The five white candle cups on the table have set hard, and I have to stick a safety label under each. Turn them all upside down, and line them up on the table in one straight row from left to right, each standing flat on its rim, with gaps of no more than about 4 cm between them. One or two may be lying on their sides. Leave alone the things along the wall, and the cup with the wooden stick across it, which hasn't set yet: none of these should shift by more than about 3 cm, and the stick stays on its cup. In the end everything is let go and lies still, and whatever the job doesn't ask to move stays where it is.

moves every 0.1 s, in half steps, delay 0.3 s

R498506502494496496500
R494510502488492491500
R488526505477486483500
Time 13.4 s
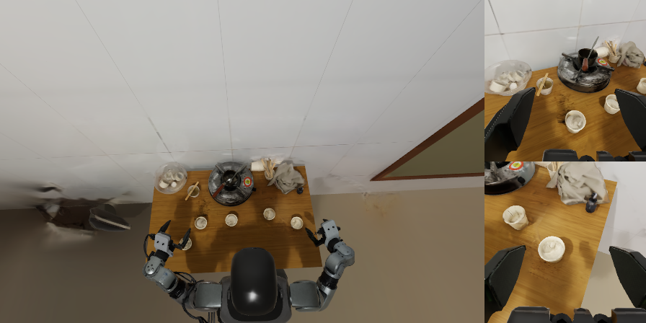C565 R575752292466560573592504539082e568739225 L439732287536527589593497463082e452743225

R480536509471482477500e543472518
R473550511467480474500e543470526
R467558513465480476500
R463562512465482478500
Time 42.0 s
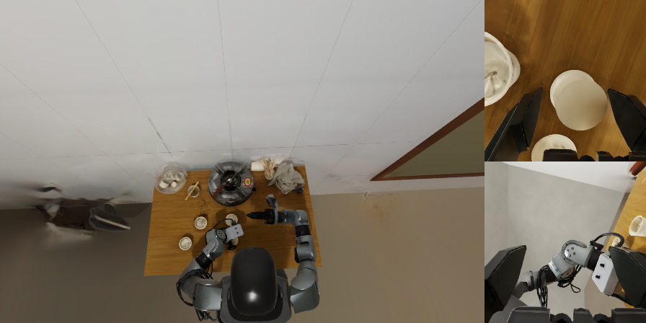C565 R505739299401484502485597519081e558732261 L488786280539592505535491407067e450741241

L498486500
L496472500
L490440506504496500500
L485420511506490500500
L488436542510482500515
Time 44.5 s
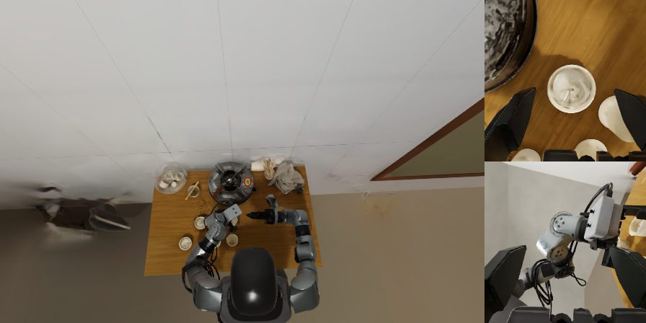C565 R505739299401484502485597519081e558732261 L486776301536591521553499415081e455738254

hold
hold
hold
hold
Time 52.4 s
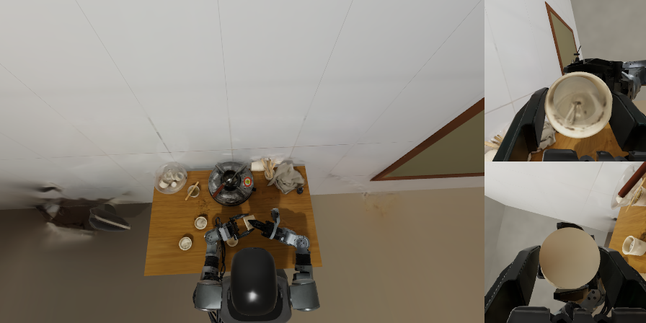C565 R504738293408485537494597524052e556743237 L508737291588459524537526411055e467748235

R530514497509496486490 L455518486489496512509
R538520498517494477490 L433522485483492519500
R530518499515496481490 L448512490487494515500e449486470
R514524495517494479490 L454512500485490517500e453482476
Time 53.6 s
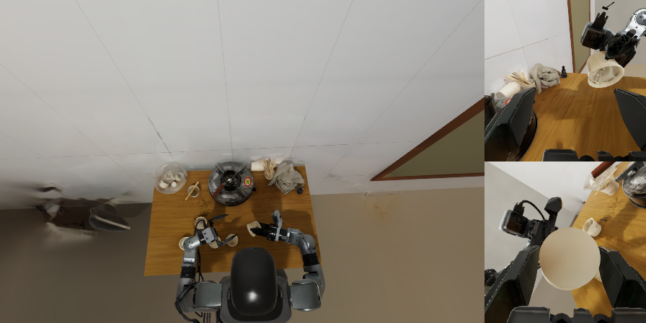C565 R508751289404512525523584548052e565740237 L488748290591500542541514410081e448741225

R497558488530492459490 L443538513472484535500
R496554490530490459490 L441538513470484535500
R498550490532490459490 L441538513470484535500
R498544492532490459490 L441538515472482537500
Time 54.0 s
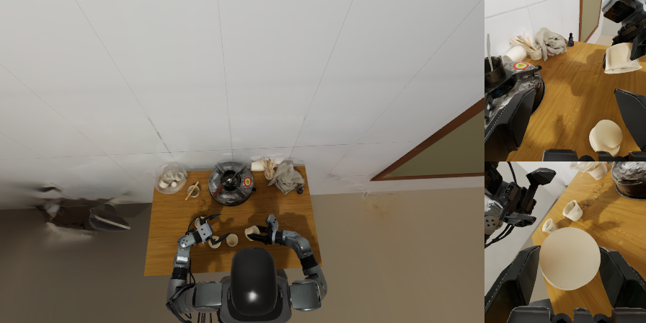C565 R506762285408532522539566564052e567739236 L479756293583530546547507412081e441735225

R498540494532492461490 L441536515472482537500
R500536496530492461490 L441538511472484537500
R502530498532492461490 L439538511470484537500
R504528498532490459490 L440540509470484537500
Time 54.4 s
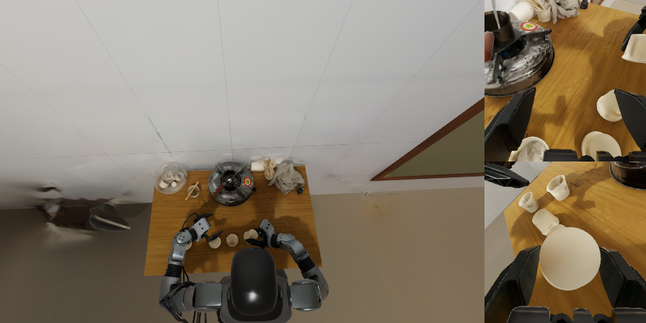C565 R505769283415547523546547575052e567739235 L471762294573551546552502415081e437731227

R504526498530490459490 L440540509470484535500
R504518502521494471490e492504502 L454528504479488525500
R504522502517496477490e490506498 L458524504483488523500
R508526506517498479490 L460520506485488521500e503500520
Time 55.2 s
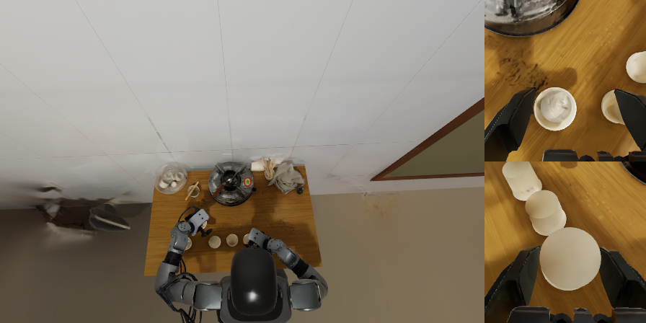C565 R504779280433568530547508588052e566740236 L458772297546582534562498422081e434726237

R504514508506500496490 L474506505493494512500
R504514508506502496490 L474504507495494512500
R502512508506502498490 L474504507495494512500
R504514506506502496490 L474502507495494512500
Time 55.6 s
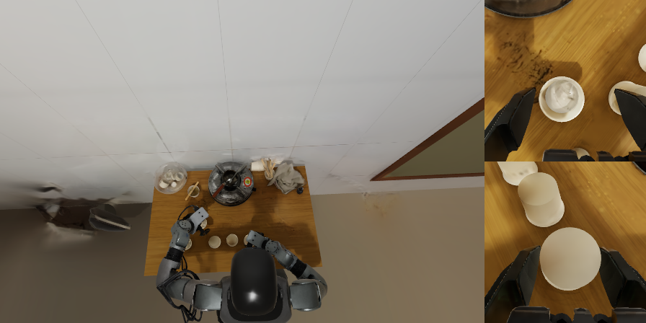C565 R504782280437571532546501589052e565740237 L455775297539587530565497424081e435726240

R504510506 L480500507498496508500
R504504504 L484496505
R504500504 L486494505
R504500506 L488492507
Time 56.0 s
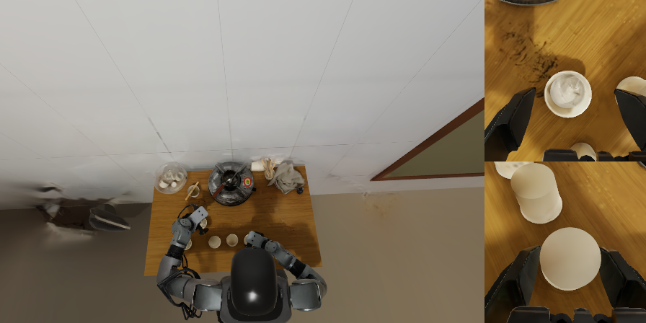C565 R505785280439572533546499589052e565740237 L452776298533591527566498425081e435725242

R502498506 L488492507
R502498506 L488492507
R504500504 L492492508
L494494506
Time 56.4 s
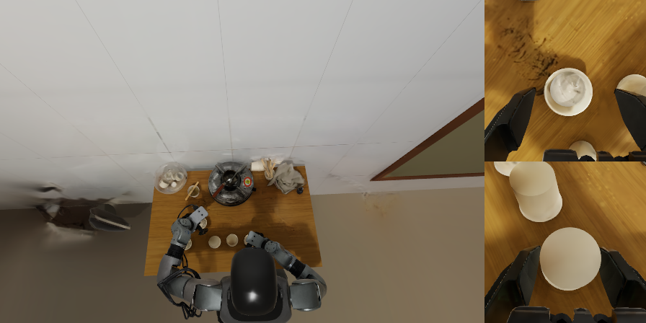C565 R505785281439572533546499589052e565740236 L452777297533591526566497425081e435725242

L496496504
hold
hold
hold
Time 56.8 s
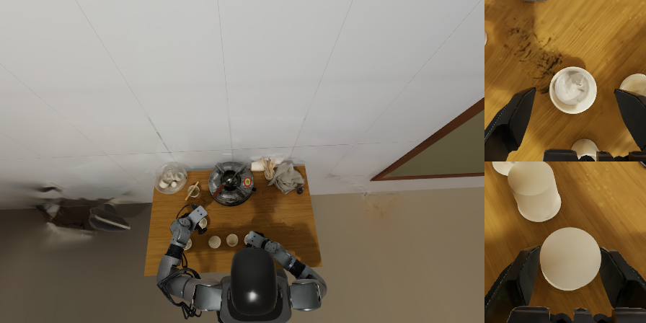C565 R505785281439572534547498588052e565740236 L451776298532591527567499426081e435725243

hold
R498504500 L502516502
R496510502 L504532502
R498512500 L508546502
R498510500 L508552502
R496504498500498500516 L506544502
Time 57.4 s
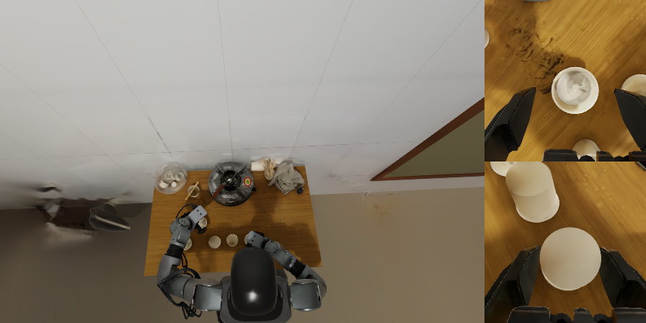C565 R505785281439571535547497588052e565740236 L451778299532591528567499426081e436726243

R498502498498498500516 L504534500
R496500498500498500514 L502522498
L504516498
R500490496498498502500 L504510498500502500460
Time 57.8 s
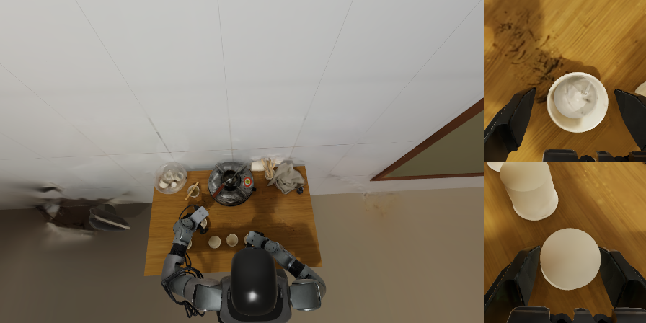C565 R505787281439572535547497588059e564740236 L452784299532591528567499426081e438729244

R504478496 L506506498498502500460
R508450494487500511500 L506504498498502500460
R514430495479502519500 L504506496498500500472
R512428499473502527514 L504506494498500500472
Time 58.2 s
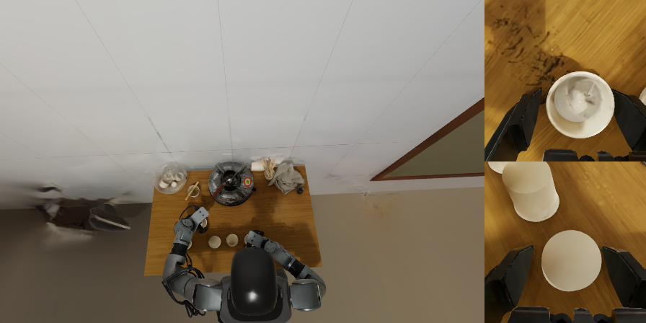C565 R505786281439571534547497588067e565740236 L451786299532591528567499426062e439730244

R506436502469502531514 L506504496498500498472
R500450508469504531509 L504494496
R497456512469504531500 L504482496500500496490
R497464514469504529500 L510452496513502489490
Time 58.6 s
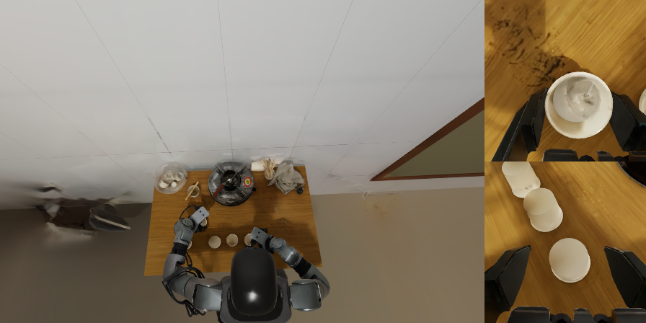C565 R506775281431567527546512588076e567739237 L451786300531591528567500426055e439729244

R497464514467502531500 L514426499523504481490
R500476510477502521500 L514436505521504485490
R500476510477502521500 L528440511527504481490
R498472510475502523500 L534444508531504475490
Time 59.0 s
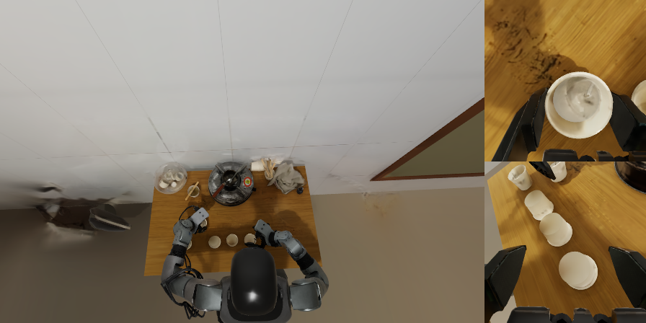C565 R505767283419557515542538582081e567738241 L452781297535589530566499425055e437729241

R495464514471504529500 L542440502537504472490
R495464514471504529500 L548438508541506470490
R495464514471502529500 L550440506541506470490
R497464514471502529500 L546440504541506470490
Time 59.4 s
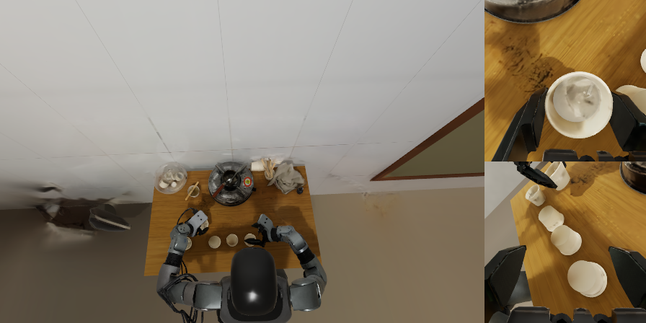C565 R505764285413549510538552577081e566738244 L456775297545580540565501424055e435728234

R497462514471502529500 L546442502539506470490
R497462514471504531500 L546442500539506470490
R497462514471502529500 L546444498539506472490
R497462514471502529500 L544446496539506472490e535530472
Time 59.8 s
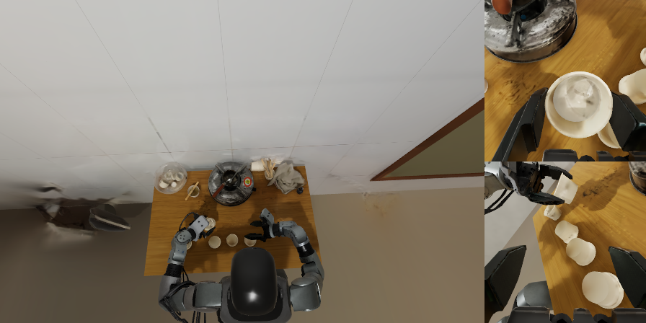C565 R504758287407536504529569566081e565737247 L464767296559561553564506423055e437731226

R497460514473502529500 L544446494539506472490e537530476
R497462514473502529500 L544450492539508474490
R497462516473502527500 L542454490537508474490
R497462516475502527500 L545456488535508474490
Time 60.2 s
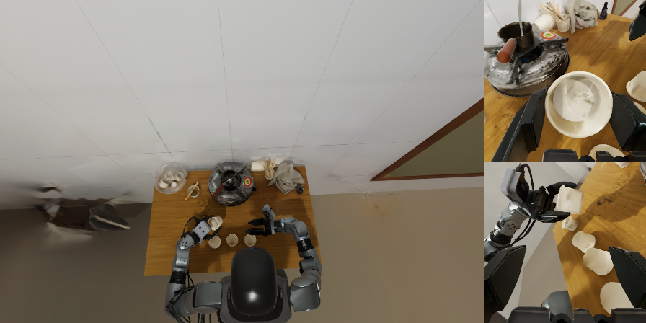C565 R503753290402519500517584552081e562737251 L474758296570532564564512424055e443736221

R497462514475502527500 L547458484535508474490
R499462514477502527500 L547458484535508474490
R497462514477502527500 L549458484535508472490
R497464514479502525500 L547458486535508474490
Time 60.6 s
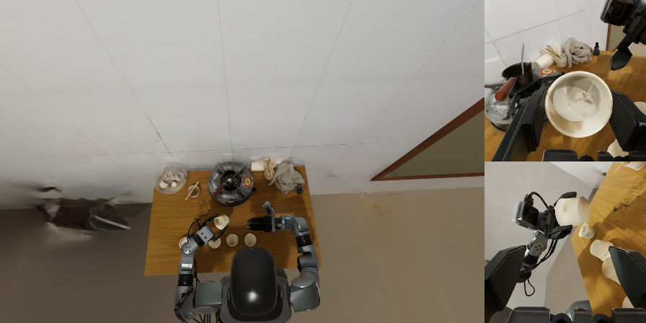C565 R502748292400506500505592538081e560736254 L481750295575507566564519425055e450741219

R500472510485502517500 L535470488525508481490
R502476508489500514500 L529476487521506485490
R500478506491500512500 L527476487519506485490
R500480506491500512500 L529474489519506483490
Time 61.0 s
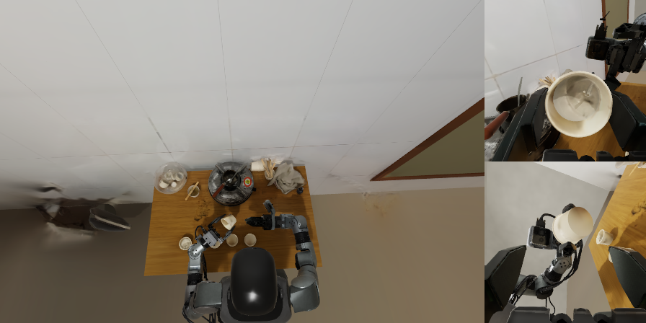C565 R502744294400494501494596527081e559735256 L488744294576483562564523427055e457744219

R500480506493500512500 L525478489515506485490
R502482506496500510500 L520482491513504487490
R500482506498500508500 L516484491511504488490
R500482504498500508500 L516484493510504490490
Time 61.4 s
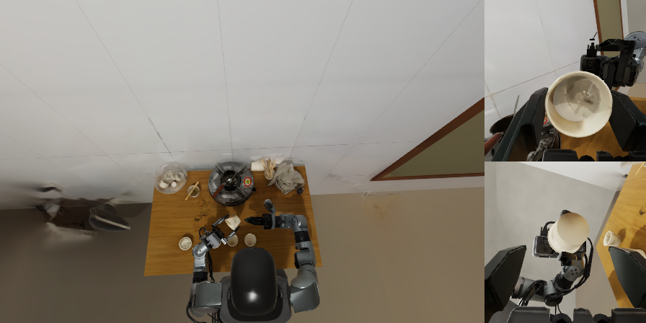C565 R502743294400490502491597523081e558735257 L491741293576473559565526428055e460746221

R500482504498500508500 L516486493510504490490
R500482506496500508500 L516486493510504490490
R500484506496500508500 L514488493508504490490
R500484504498500506500 L510490492504502492490
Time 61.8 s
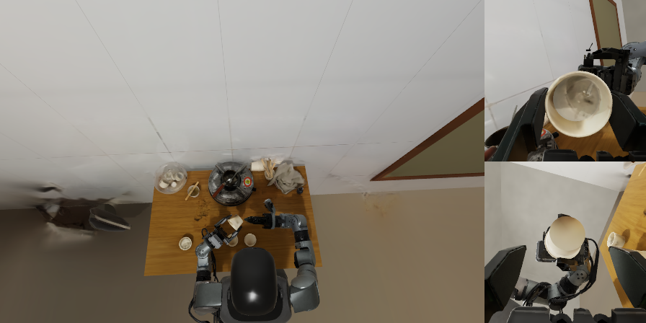C565 R502742294401488502489597521081e558735257 L494739292575466556565527429055e462747222

R500486504 L506492494502502494490
R500486502 L504494494
R500488502 L504494496
R500488502 L504494496
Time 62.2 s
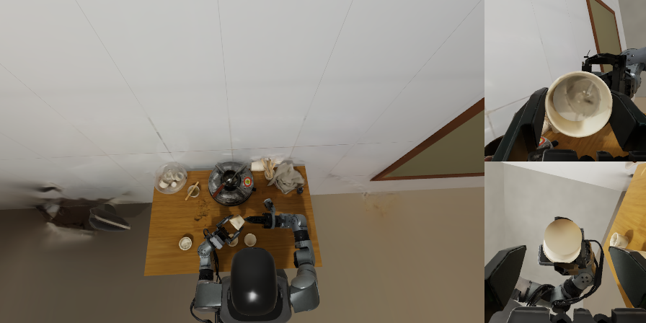C565 R502741295401486503487597519081e558735257 L495738292575461554566528430055e464747223

R500490502 L504494496
R500494502 L504496496
L502498496
hold
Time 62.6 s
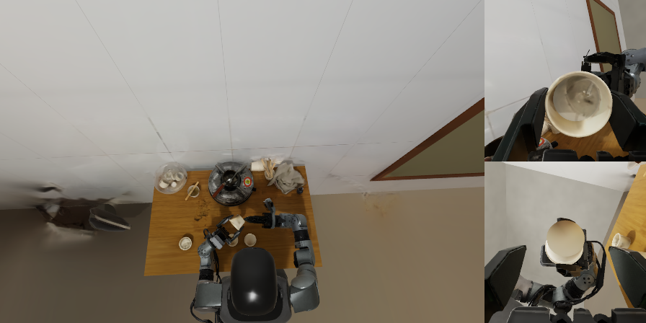C565 R502740295401485503486597519081e558735257 L495738292574461554566527430055e464747223

hold
hold
hold
R484498495
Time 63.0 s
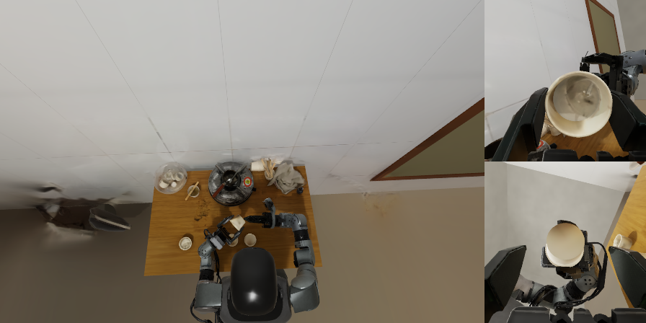C565 R502740295401485502485597519081e557735258 L496737291574460554565527429055e464747223

R468494489
R455492484
R453492482500498500500
R461494486
R471496487
R482500491
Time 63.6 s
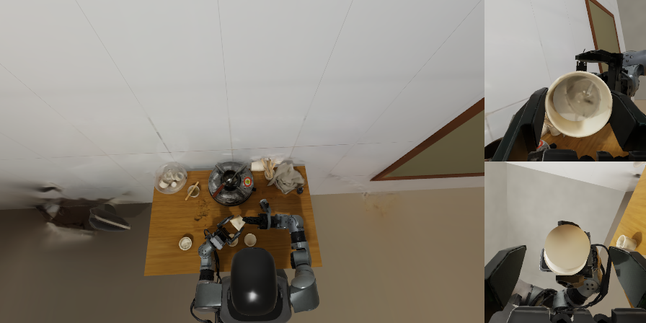C565 R495738293401484502485597519081e554737256 L496737291574460553565527429055e464747223

R488500493
R494502496498498500460e508498500
R496502496498498502460e508498500
R496502496498498502460
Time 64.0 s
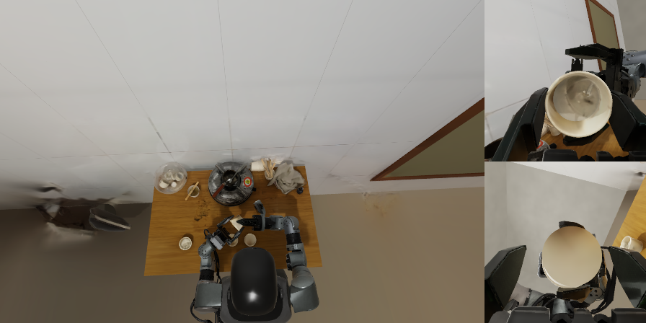C565 R491738292401485502485597520081e551738255 L496737291574460553565527429055e464747223

R494500496500498502477
R494498496500498502477
R496500496500498500477
R498500498 L500500500500500500514
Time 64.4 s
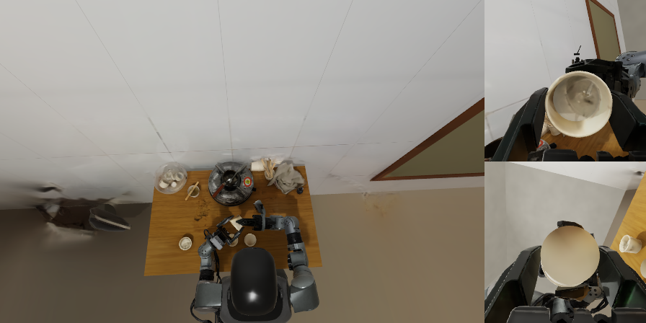C565 R491738292401485502486597519050e552738256 L496737291574460554566527429055e464747223

L498500500500500500513
R506500500 L490502494498500502525
R516502505502502498490 L483504487496498502516
R536512508511500488490 L459516476486494505509
